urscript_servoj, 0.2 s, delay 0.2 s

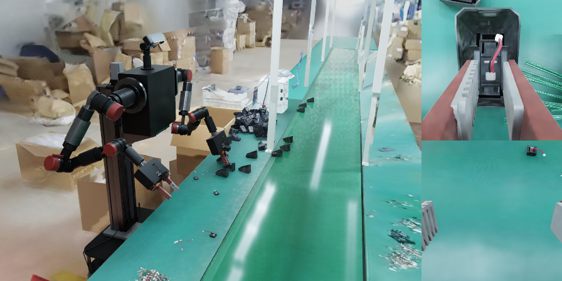R joints 65 -69 -69 -136 27 63 1, 313 -414 110, 79 -2 -61, -1 -100 3, 70. L joints -91 -113 149 -106 33 106 -38, 386 105 46, 43 -4 -90, -11 -99 0, 15. Camera 940 -1678 849, -32 88 -34, 94 34 0
servoj([1.1422, -1.2038, -1.2078, -2.3800, 0.4657, 1.1010, 0.0249]) # right
rq_move(0) # right
servoj([-1.5903, -1.9676, 2.5924, -1.8521, 0.5692, 1.8572, -0.6589]) # left
rq_move(202) # left

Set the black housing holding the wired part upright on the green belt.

servoj([-1.5555, -1.9859, 2.5675, -1.8383, 0.6035, 1.8242, -0.6267]) # left
rq_move(255) # left
